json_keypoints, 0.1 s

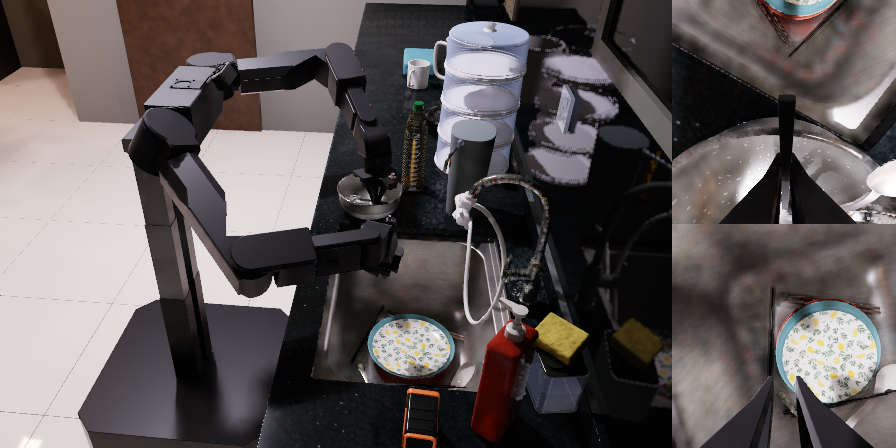R 508 -209 -2, 8 36 -93, 97 -26 -1, 17. L 478 22 60, 6 -13 -99, -87 -50 1, 6. Camera 520 -1363 932, -9 82 -56, 99 11 0
{"right": {"points": [497.7, -253.0, 109.4, 490.0, -204.6, -1.7, 525.6, -214.1, -2.1]}, "left": {"points": [470.1, 37.6, 178.8, 466.7, 16.1, 60.1, 489.1, 28.9, 59.9]}}

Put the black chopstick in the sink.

{"right": {"points": [494.7, -254.8, 112.1, 476.0, -200.2, 2.6, 534.3, -215.1, 1.8]}, "left": {"points": [471.1, 36.6, 181.1, 470.2, 16.4, 62.4, 487.5, 26.4, 62.2]}}
